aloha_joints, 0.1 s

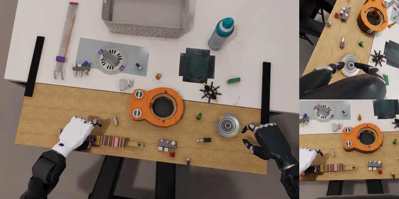R joints -15 -77 12 -11 -1 -6 23, 396 -332 173, 6 53 -85, 91 31 26, 19, tips -16 97 167, -16 141 177, -33 104 137, -39 104 115, -53 104 115. L joints -13 26 -8 -45 55 24 -64, 340 161 102, -5 -60 -80, 94 -30 17, 45, tips 42 102 149, 42 170 146, 50 116 106, 63 116 91, 86 113 82. Camera 297 -33 1038, 20 3 -98, 14 -99 0
[-0.220, 0.461, -0.146, -0.792, 0.959, 0.416, -1.122, 0.75, 0.042, 0.102, 0.149, 0.042, 0.170, 0.146, 0.050, 0.116, 0.106, 0.063, 0.116, 0.091, 0.086, 0.113, 0.082, -0.261, -1.336, 0.209, -0.188, -0.015, -0.101, 0.397, 0.29, -0.016, 0.097, 0.167, -0.016, 0.141, 0.177, -0.033, 0.104, 0.137, -0.039, 0.104, 0.115, -0.053, 0.104, 0.115]

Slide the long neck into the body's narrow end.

[-0.131, 0.439, -0.080, -0.801, 0.993, 0.383, -1.108, 0.83, 0.042, 0.102, 0.149, 0.042, 0.169, 0.146, 0.050, 0.116, 0.106, 0.063, 0.116, 0.091, 0.086, 0.113, 0.082, -0.261, -1.336, 0.209, -0.188, -0.015, -0.101, 0.397, 0.36, -0.016, 0.097, 0.166, -0.016, 0.141, 0.177, -0.033, 0.104, 0.137, -0.039, 0.104, 0.115, -0.053, 0.104, 0.115]
